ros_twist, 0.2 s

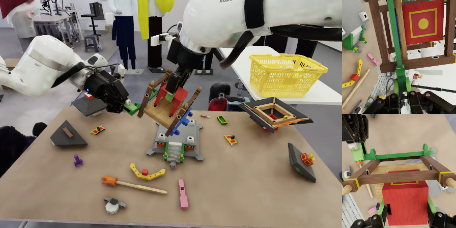R 442 15 281, 14 29 -95, 91 -42 0, 69. L 398 150 240, -38 -84 -39, -17 -35 92, 14. Camera -101 18 577, 82 1 -57, 3 -100 2

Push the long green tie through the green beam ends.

right_twist: {linear: {x: 0.004, y: -0.004, z: 0.001}, angular: {x: 0.00, y: 0.00, z: 0.00}}
right_gripper: {position: 0.029}
left_twist: {linear: {x: -0.006, y: 0.002, z: 0.000}, angular: {x: 0.00, y: 0.00, z: 0.00}}
left_gripper: {position: 0.003}
